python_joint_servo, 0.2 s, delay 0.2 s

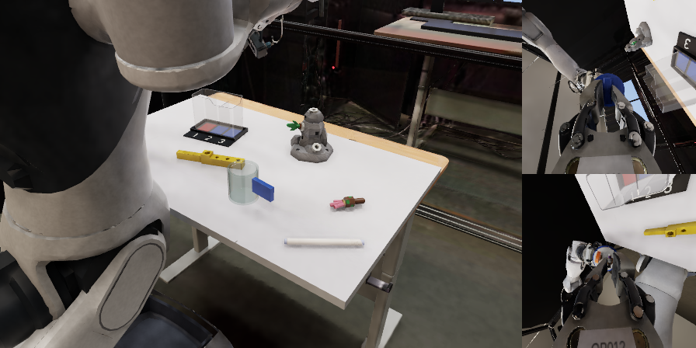R joints 8 -88 -30 -57 92 37 52, 424 140 209, -27 62 -74, -28 -78 -55, 6. L joints 62 -18 -18 -97 153 53 11, 359 196 182, 35 -93 -3, 44 20 -88, 13. Camera -253 -539 490, 67 52 -53, 61 -79 0
right.servo_j([0.147, -1.539, -0.516, -0.997, 1.614, 0.653, 0.916])
right.gripper.move(0.006)
left.servo_j([1.087, -0.306, -0.313, -1.686, 2.668, 0.922, 0.193])
left.gripper.move(0.013)

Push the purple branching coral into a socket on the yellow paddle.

right.servo_j([0.184, -1.453, -0.555, -1.095, 1.458, 0.422, 0.986])
right.gripper.move(0.000)
left.gripper.move(0.000)
